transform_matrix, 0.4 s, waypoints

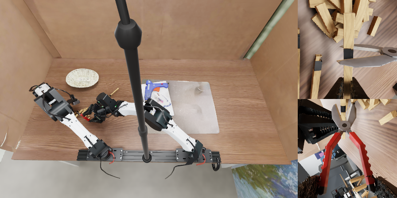R 201 370 95, -20 89 -42, -26 -46 -85, 57. L 223 485 46, -27 -40 -87, -48 -73 48, 7. Camera -173 -12 991, 49 2 -87, 1 -100 -1
right matrix: 0.944 -0.264 -0.199 0.201 0.059 -0.457 0.888 0.370 -0.326 -0.849 -0.416 0.095; gripper: 0.057
left matrix: 0.835 -0.478 -0.272 0.223 -0.550 -0.733 -0.401 0.485 -0.008 0.484 -0.875 0.046; gripper: 0.007

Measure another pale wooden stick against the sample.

right matrix: 0.947 -0.260 -0.189 0.205 0.054 -0.449 0.892 0.372 -0.317 -0.854 -0.411 0.093; gripper: 0.055
left gripper: 0.000
